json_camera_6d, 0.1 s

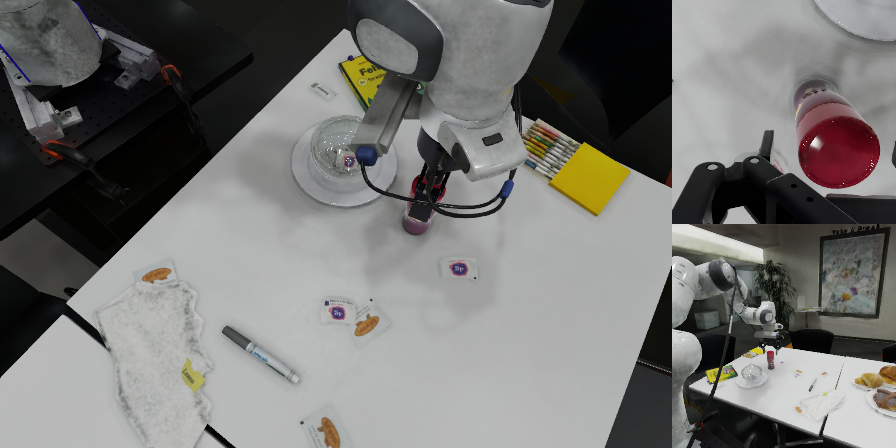R 137 -46 642, 0 44 90, 42 -82 40, 85. Camera 653, 1 -45 -89
{"arm": {"position": [0.137, -0.046, 0.642], "rotation": [-0.907, -0.380, 0.180, 0.421, -0.816, 0.397], "gripper": 0.085}}

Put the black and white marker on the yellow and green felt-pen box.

{"arm": {"position": [0.135, -0.046, 0.643], "rotation": [-0.908, -0.380, 0.178, 0.419, -0.816, 0.399], "gripper": 0.085}}
